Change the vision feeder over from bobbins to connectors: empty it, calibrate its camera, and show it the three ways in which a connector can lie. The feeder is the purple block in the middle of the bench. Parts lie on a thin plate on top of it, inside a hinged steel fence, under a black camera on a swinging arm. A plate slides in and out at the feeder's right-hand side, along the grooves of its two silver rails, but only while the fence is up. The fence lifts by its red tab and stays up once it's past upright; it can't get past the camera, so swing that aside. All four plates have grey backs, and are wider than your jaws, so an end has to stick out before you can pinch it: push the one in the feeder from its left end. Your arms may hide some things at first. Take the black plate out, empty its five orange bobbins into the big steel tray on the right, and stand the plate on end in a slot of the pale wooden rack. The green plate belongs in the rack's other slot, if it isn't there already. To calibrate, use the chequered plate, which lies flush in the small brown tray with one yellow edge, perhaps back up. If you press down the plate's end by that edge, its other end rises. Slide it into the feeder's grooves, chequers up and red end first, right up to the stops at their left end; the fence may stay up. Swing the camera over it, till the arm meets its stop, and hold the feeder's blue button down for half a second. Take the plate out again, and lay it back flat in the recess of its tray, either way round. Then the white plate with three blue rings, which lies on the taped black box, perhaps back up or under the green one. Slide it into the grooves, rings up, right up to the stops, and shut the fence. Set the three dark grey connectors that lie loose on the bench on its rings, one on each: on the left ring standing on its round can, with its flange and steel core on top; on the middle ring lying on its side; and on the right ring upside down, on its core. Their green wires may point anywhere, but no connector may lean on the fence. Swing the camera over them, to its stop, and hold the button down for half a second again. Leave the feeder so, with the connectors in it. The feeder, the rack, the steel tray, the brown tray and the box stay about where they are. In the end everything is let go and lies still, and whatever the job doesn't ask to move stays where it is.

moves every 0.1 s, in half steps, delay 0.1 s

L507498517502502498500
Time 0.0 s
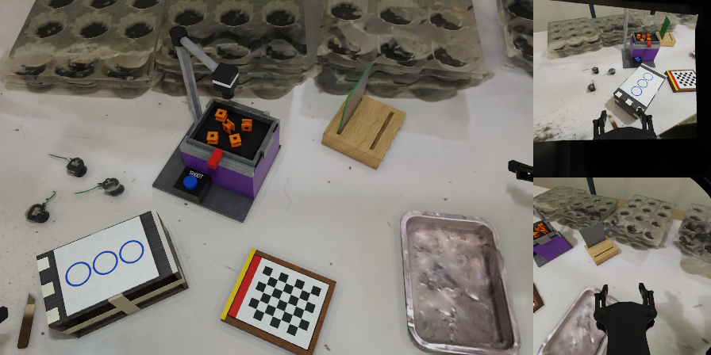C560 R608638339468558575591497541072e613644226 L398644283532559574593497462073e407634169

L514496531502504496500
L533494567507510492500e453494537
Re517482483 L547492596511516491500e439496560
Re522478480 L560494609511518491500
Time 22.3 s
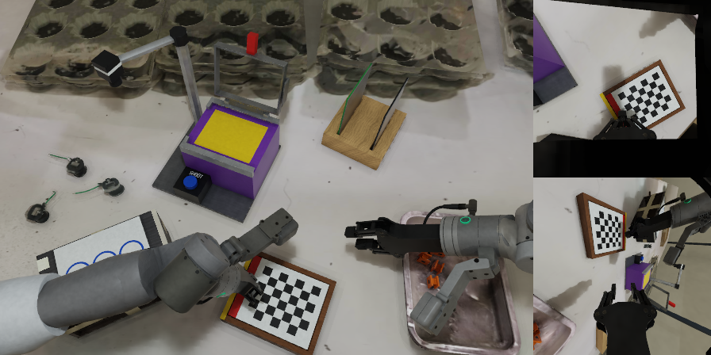C560 R532660304420556522447417518035e631595231 L492680300526594522565500424000e400624265

R460534395495494518500 Le493464512
R463526407495496514500 Le493456516
R475514436495498510500 L492500503
R483508457496500506500 L496502500
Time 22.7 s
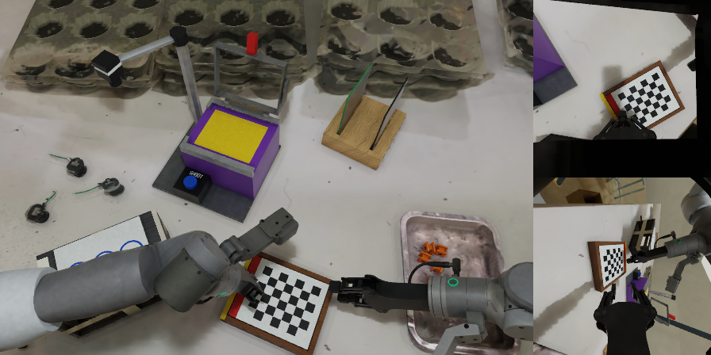C560 R525665286414548518455413518035e632596225 L492680300526594522565500424000e400620267

R493504481
R499502492 Le498482506
Le498482506
L496500500
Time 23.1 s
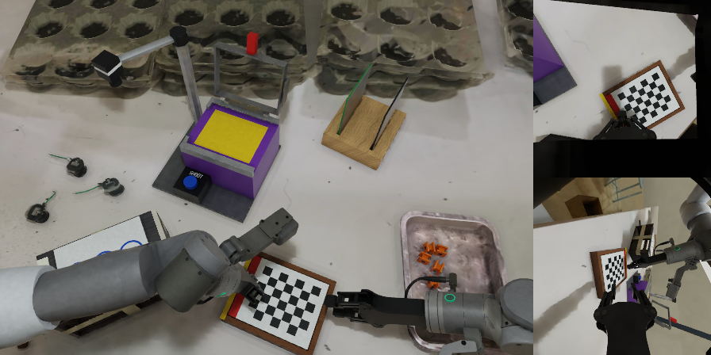C560 R524666284414547518456412519035e632596224 L492680300526594522565499424000e399619267

hold
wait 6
L500508500
L500514502
L502522500e502490504
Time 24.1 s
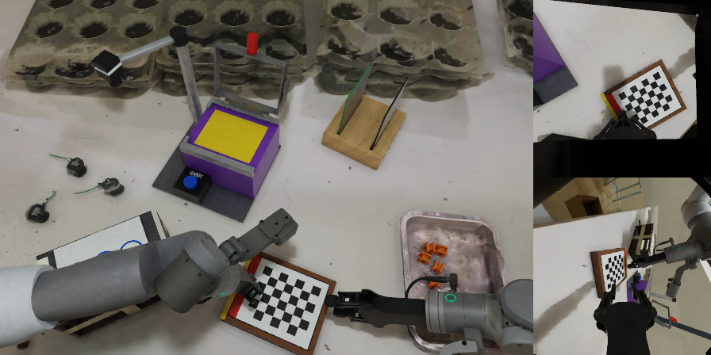C560 R524666284414547518456412519035e632596224 L492681300526594522565500424000e399618267

L502526500e504488506
L500522504
L500520502
L502514500
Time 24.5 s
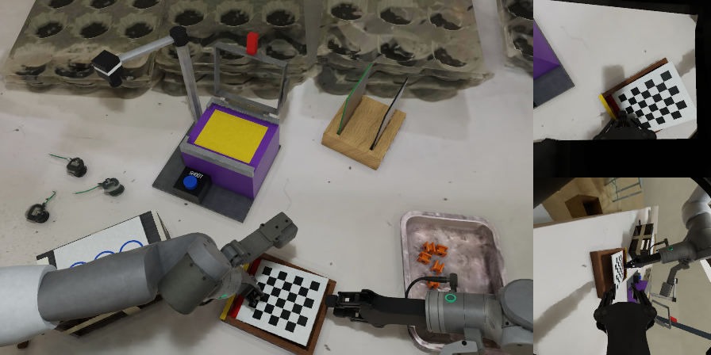C560 R524666284414547518456412519035e632596224 L492685300526594523565500424000e399617268

L502508498
L500506496
L500506496
L500506496e502494504
L500506496
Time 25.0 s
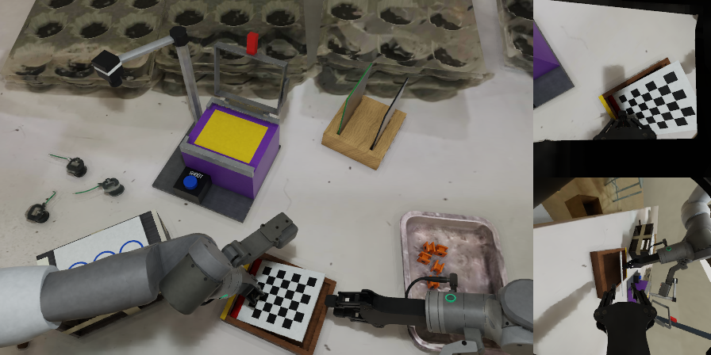C560 R524666284414547518456412519035e632596224 L492685301526594523566500424000e399617268

L498506496
L498506496
L498506496
L498506496
L498506496
L498506496
L498506496
R486510501502500502500 L498506496
R474520504502500504500 L498506496
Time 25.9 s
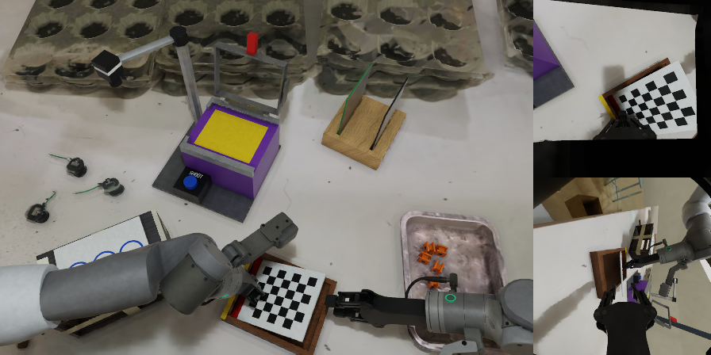C560 R524666284413546519457412518035e632597226 L492685301526594523565500424000e399616268

R462528503 L498506496
R455530507502498502500 L498506496e502484506
R458524505 L498506496e501480508
R468520502 L498506496
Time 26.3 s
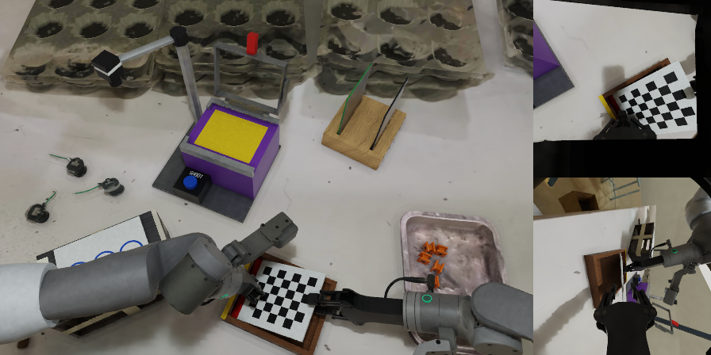C560 R516671286412544519459411517035e631598234 L492685301526594523566500425000e399615269

R482510501498500500464 L498506496
R494504500498500500464 L500506496
R500502500500500500477 L500506496
L500504496
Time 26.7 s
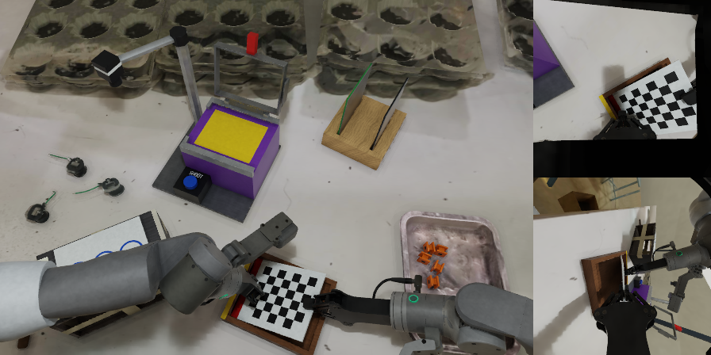C560 R514673286412544519459411518004e630599238 L492686301526594523566500425000e399613269

L500506496
L500506496
L500506496
L500486496
L500468496
R512488495 L490432521504500494500
R527476490 L479404547509496489500
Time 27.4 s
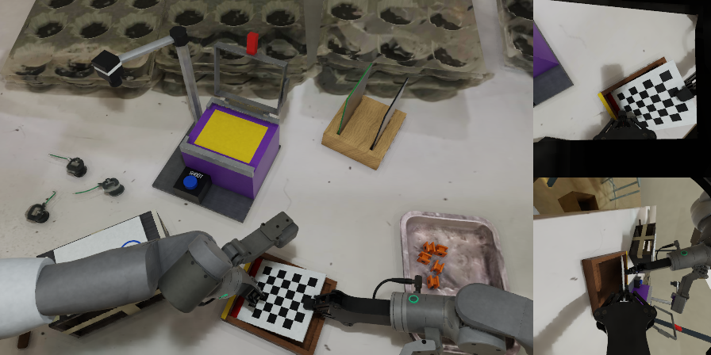C560 R514672285412544518459411518004e630599236 L492680300527594521565498424000e397611267

R549454510503498510497 L454412583518492479500e442468444
R564436533507498519497 L438430606522490472500
R561454591512500527497 L416444606522484472500
R547472628513500535497 L412446602522482472500
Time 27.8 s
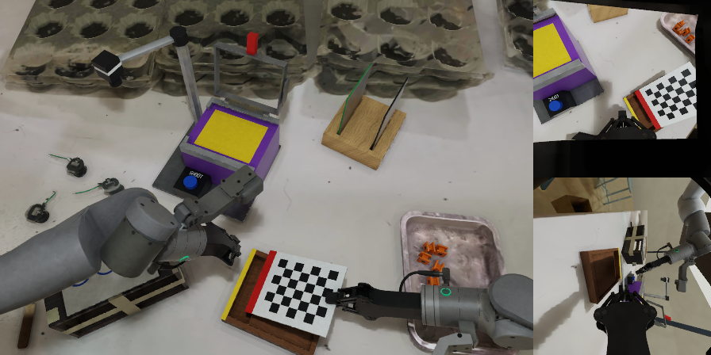C560 R524661292407531518472405514004e630598233 L481665319541584536569497428000e387606255

R538492641514500531497 L409446596526482472530
R534502639512502527497e463550596 L403444593530482474530
R528506640510504521497e455558589 L395444585532482474540
R524512642509506517497 L394444582534482474526
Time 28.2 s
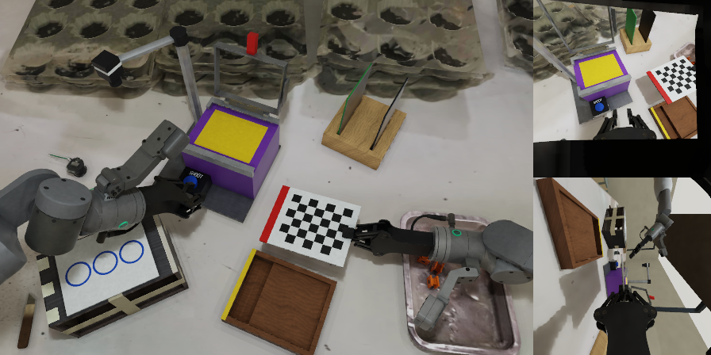C560 R531659320403508521493400505004e624605250 L463653337552564556576496435034e379604239

R512512629507504511497 L390446578536480477515
R503510617505504508497 L390446578538480477505
R498506580504502504497 L392446578540482477500
R498506552 L394448580542484477500
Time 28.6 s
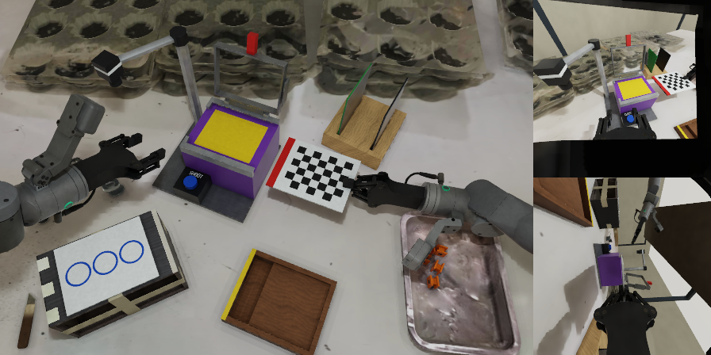C560 R533661342403501523499400501004e614613264 L443640354553535577583499444049e377603231

R500502524e483516511 L408456575538486479500
R499500510e496512500 L421464570531488482500e508534523
L448478548521494488500e508534521
L464486531515496491500
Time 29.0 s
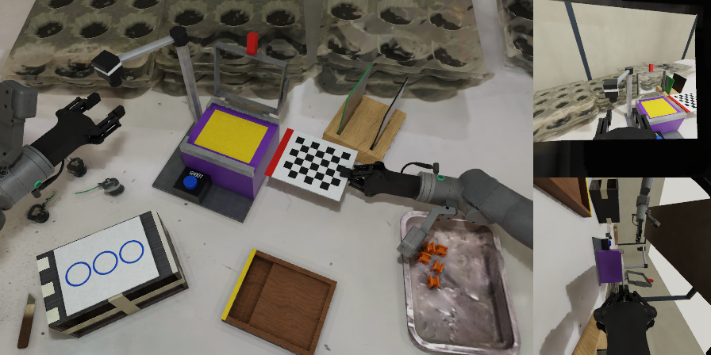C560 R533662345403501523499400500004e610615267 L428632367550509586586500450049e377606232

L483494515506498494500
L493496508
L500496502
L500496502
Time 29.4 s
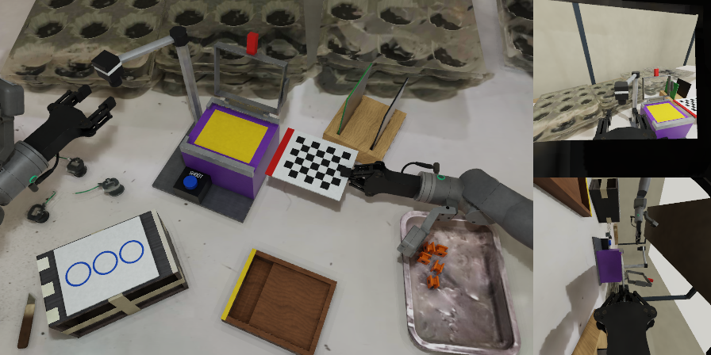C560 R533662345403501523499400501004e610615267 L426631368550506587587499450049e378608233

L500496502
L500496502
L500496502
L498496502
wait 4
R498496496502500502497
R496494494
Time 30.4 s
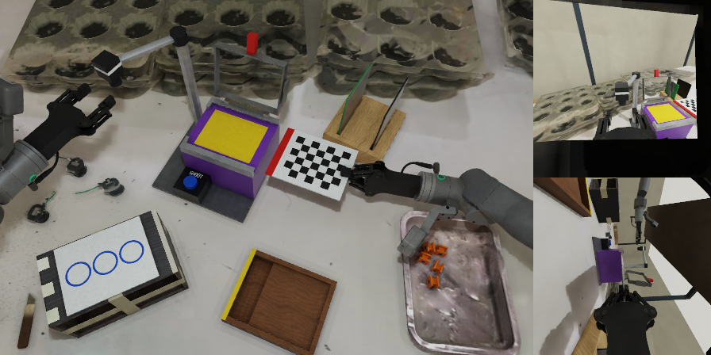C560 R532661345403501523499400500004e610615267 L426631369550505587587500450049e378609233

R498496494
hold
hold
hold
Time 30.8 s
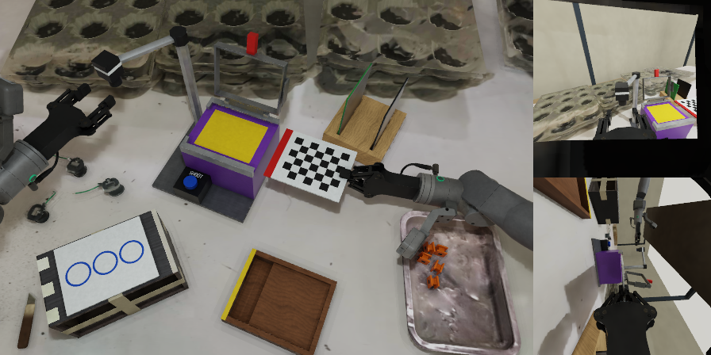C560 R532661344403500523500400500004e611615267 L426631369550505587587500450049e378609233

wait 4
R498500504
R494500506
R485500507
R479500507
R475500508
R473498512
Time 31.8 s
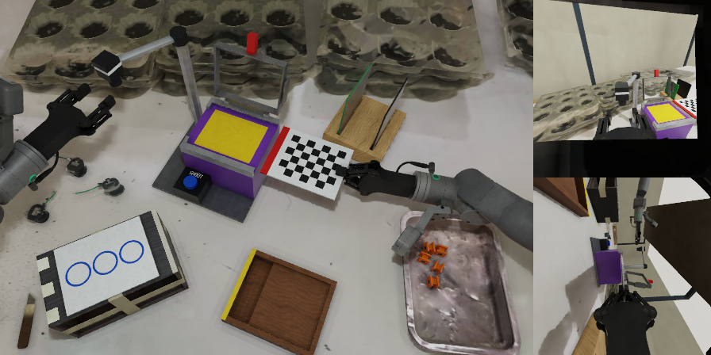C560 R529661346403500523500400500004e609616268 L426631369550505587587500450049e378609233

R475498510
R477498510
R486500505
R494498502
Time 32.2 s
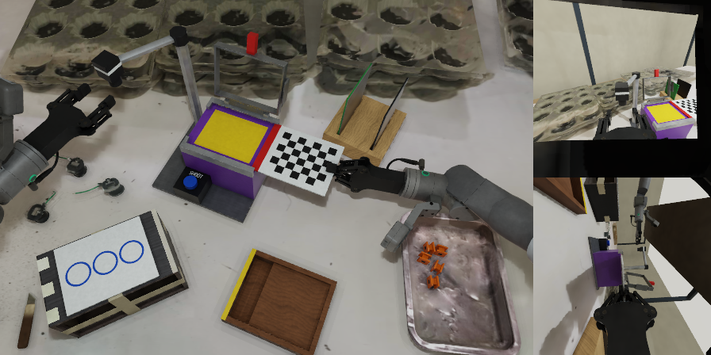C560 R525661347403500523500400500004e608616269 L426631369550505587587500450049e378609233

hold
hold
R488500505
R475500510
R452500521
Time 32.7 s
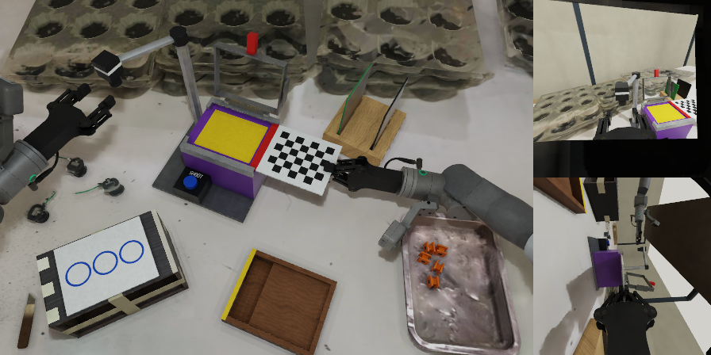C560 R523661348403500523500400500004e605617271 L426631369550505587587500450049e378609233

R440500526
R426498531
R419498534
R434500527
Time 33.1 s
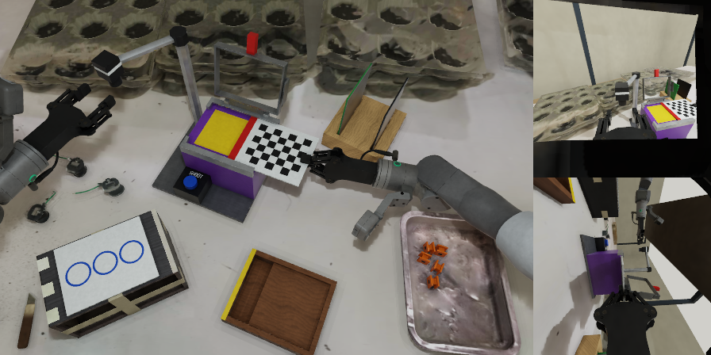C560 R510661354403500523500400500004e599619275 L426631369550505587587500450049e378609233

R457500517
R481500509500500500515
R492500503500500500515
R498500502500500500512
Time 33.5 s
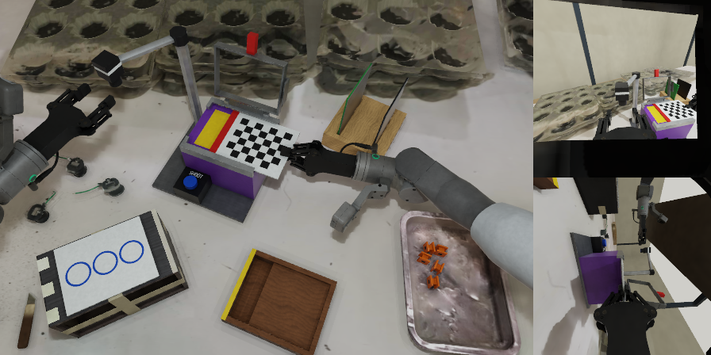C560 R504661357403500523500400500015e593620278 L426631369550505587587500450049e378609233

hold
hold
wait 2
R511502489
R525502482
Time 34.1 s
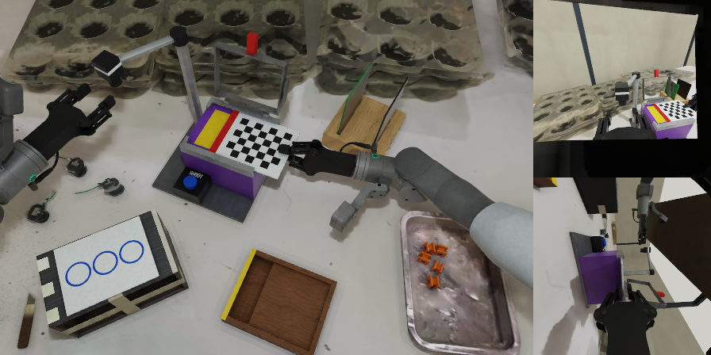C560 R504661356403499523501400500017e594620278 L426631369550505587587500450049e378609233

R534504480
R530504480
R517504487492498499500
R506504494484498501500
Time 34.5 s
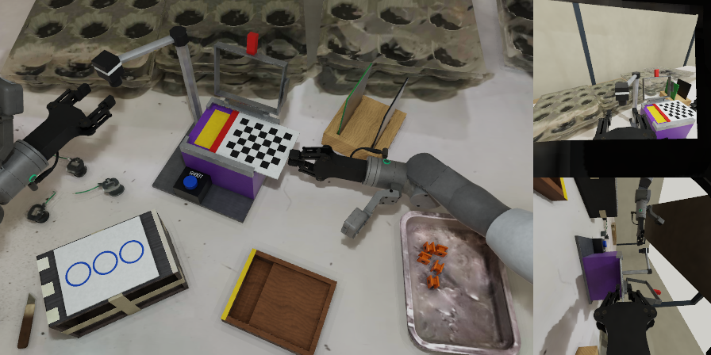C560 R510661353403500523501400502017e598619275 L426631369550505587587500450049e378609233

R502500500467500506494e500510496
R498500500453500511494e498512496
R500498500447500514492
R500502500443500512495
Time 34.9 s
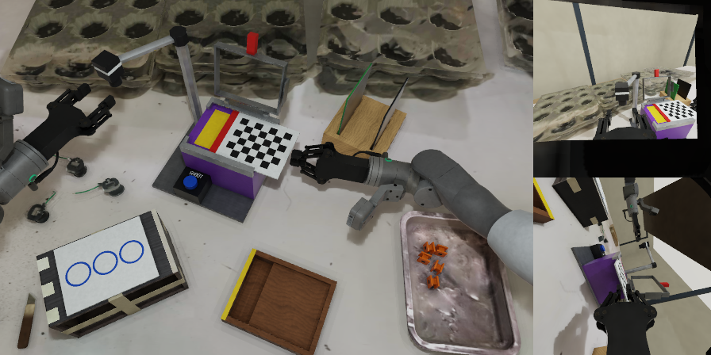C560 R510660354403499523508406532010e598619275 L426631369550505587587500450049e378609233

R498504498449498508500
R498504496457498507500
R498504498472498504494
R498504496484498503494e502506496
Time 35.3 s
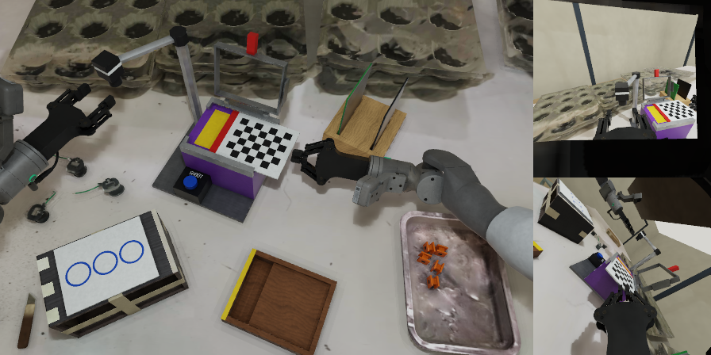C560 R510660354403500523514421560001e597618277 L426631369550505587587500450049e378609233

R482504505492500501500e490516499
R467504516
R448502520500498500500
R442502524
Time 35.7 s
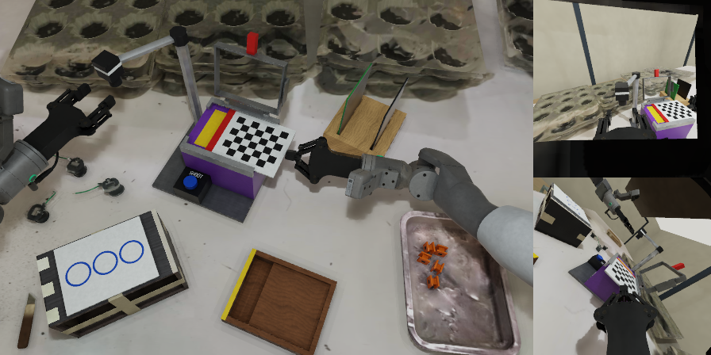C560 R504660356403500522514423563000e593620278 L426631369550505587587500450049e378609233

R457500517
R475502510e484516501
R487502507e494516496
R490502505
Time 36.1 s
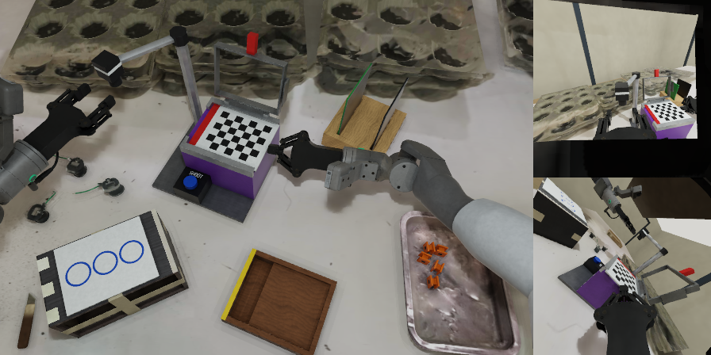C560 R498660359402500522513423562000e587622280 L426631369550505587587500450049e378609233

R494502502
R494502502
R494502500
R494502500
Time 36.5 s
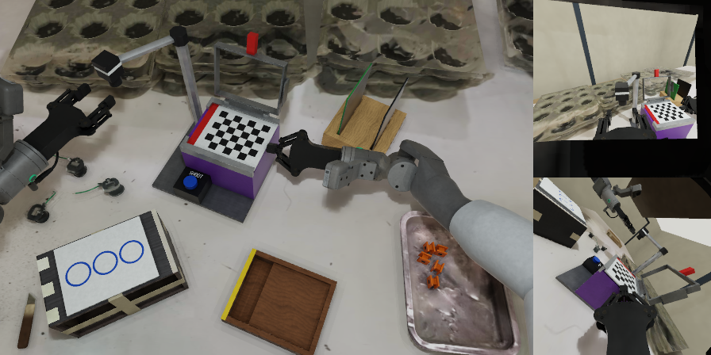C560 R497660359402500522514423562000e587623280 L426631369550505587587500450049e378609234

R494502500
R494502500
R494502500
R494502500
R494502500
R494502500
R494502500
R494502500
R494502500
R509502493 L507500513
R523502486 L514500523
R537504485516500495514 L523496540502500500494
R543506489531502490508 L526494550502500500494
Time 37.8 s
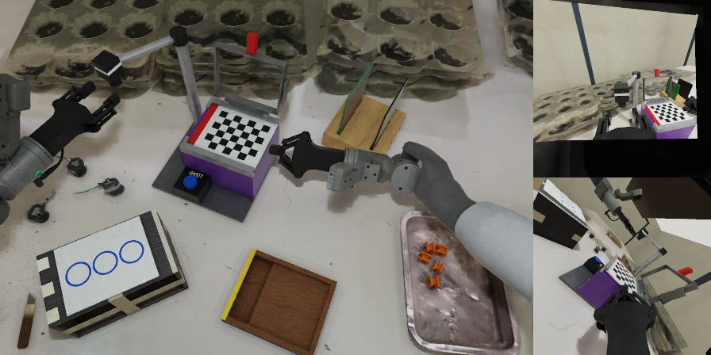C560 R500660358402500522513421560001e589623279 L428632372550506587587500450049e379610236

R537502493537502491509 L523494544500500500494
R530502496539502493500e522518480 L516494531
R522502500541502493509e513522481 L516494503502496500491
R522502504541504493507 L521496482502494500492
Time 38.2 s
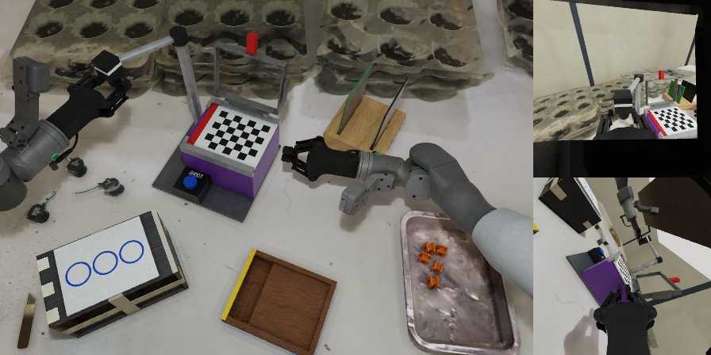C560 R506661356403501522506406533012e594624276 L432631379548505587588500452040e381613242

R522502504543502491511 L550498450500490500490
R522504502545502491508 L571502431500486500494
R516504503533502494507 L606502428500486500500
R512504501518502495500 L619504437498486498500e510532505
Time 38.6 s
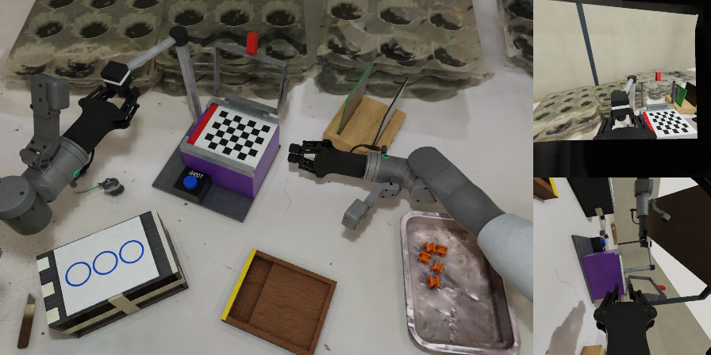C560 R510661356403500524501400504024e596625274 L442630369536505593593501464031e381614240

R506502500508502497500 L629502457498486498500e527558536
R504502498 L630500476500484496500
L628498499500484496500
R502504500 L625500513500486498500
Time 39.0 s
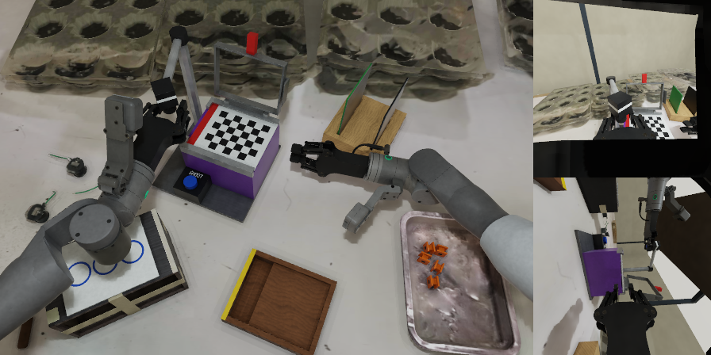C560 R510661356403500524500400500025e597625273 L465631365523505597597501477031e388623248

R502504500 L599498523500488498500
L574498528500492498500e576548556
L546498523500494500500e556536534
L531500518500494498500
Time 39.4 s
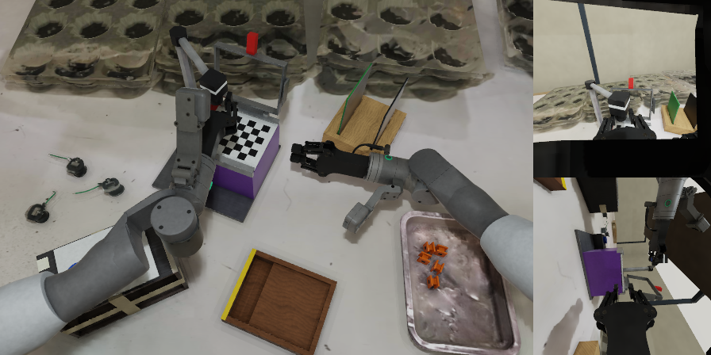C560 R510661357403500524500400500025e597625273 L480631370515505599599501485031e401633261

L523500516
L523500514500498500500
L514500507
L508500501
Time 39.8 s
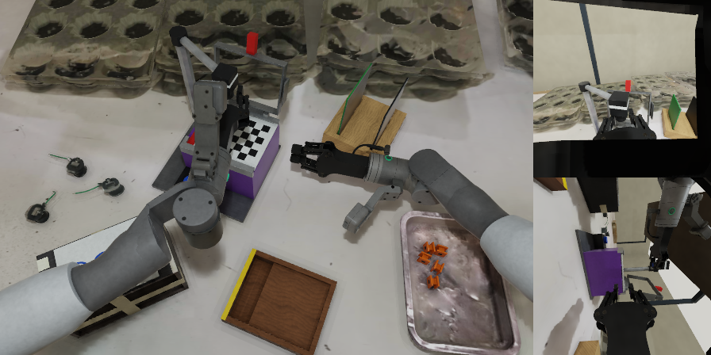C560 R511661356403500524500400500025e597625273 L482631372512505599599500488031e406635264

L503500484500500500508
L498498468500500500508
L482508439492508503509
Re500490506 L468518419483512509500
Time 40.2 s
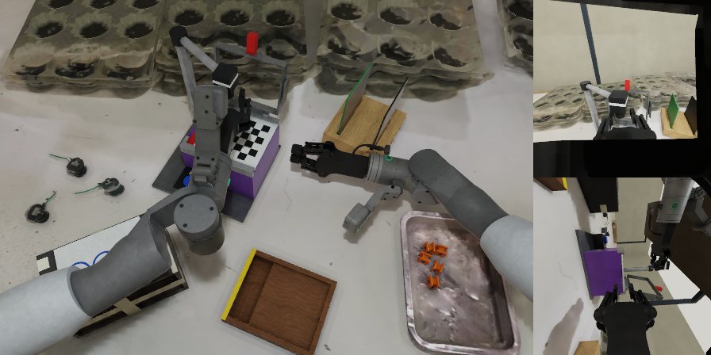C560 R511661356403500524500400500025e597625274 L482632366514508599599501485039e402633261

Re500490506 L445532428467520518500e419464430
L436548441454530523500e417444428
L421554452450530522469
R502496502 L421562454450528522469
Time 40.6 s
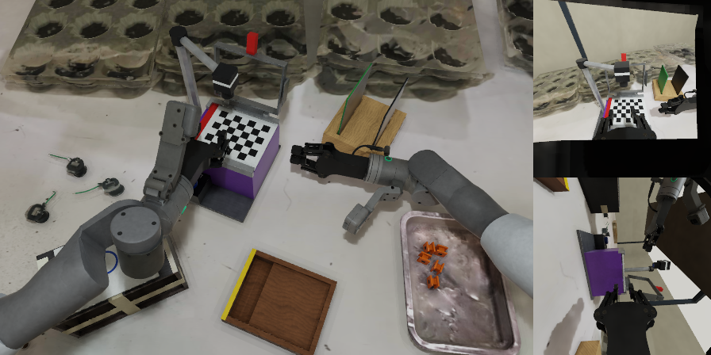C560 R511662356403500524500400500025e597624274 L473642354528536589594506468037e390627251

L430572467448526520468
L439584479446524520484
L465588507452524521495
L486588531456524521500
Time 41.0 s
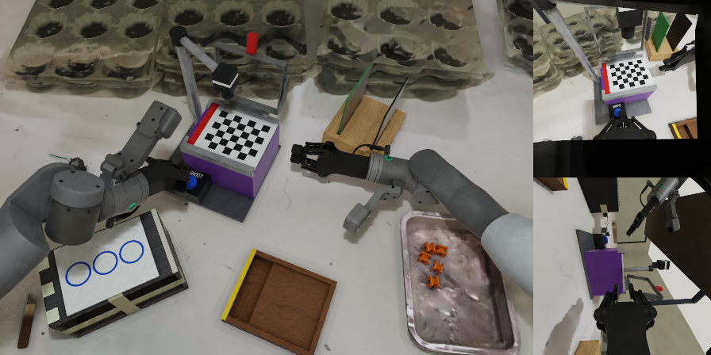C560 R511661357403500524500400500025e597624274 L460661347536573558583503445000e386618249

L502570530471516514500
L502548528485508509500
L501540512492504505500
L502538506
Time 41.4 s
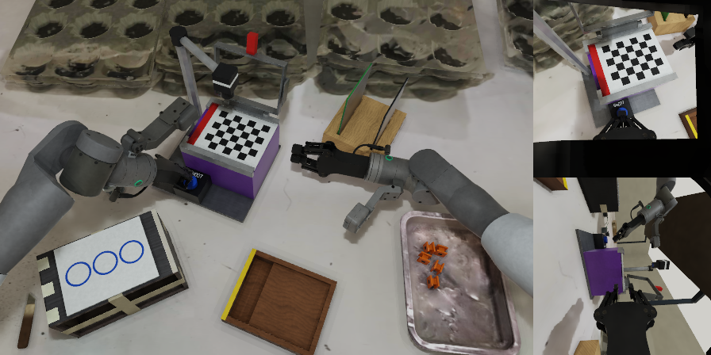C560 R511661357403500524500400500025e597624274 L460673352534584543578500438000e392617259

L502532502e500490504
L502532498e496488502
L494516500
L494508500
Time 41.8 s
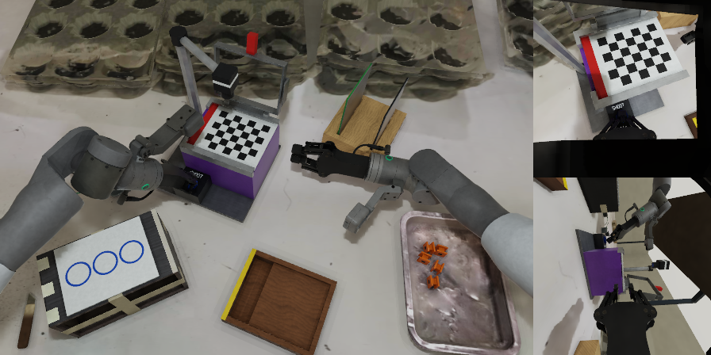C560 R511661357403500524500400500025e597624274 L461677352534584543578500437000e392617260

L496504498
L496506498
L496506498
L496504498
L496504498
L496506498
L496506498
L496504498
L496504498
L496506498
L496506498
L496504498
L496504498
L496506498
L496506498
L496488498
L496470498
L493430487513494491500
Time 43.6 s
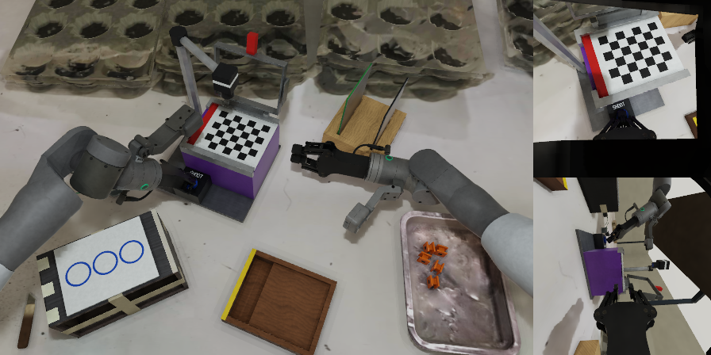C560 R511661357403500524500400500025e597624274 L460675352534584542578500438000e391616258

L492402479523488482500
L497390480540478475531
L515386487550472472531
L546400505554470476540
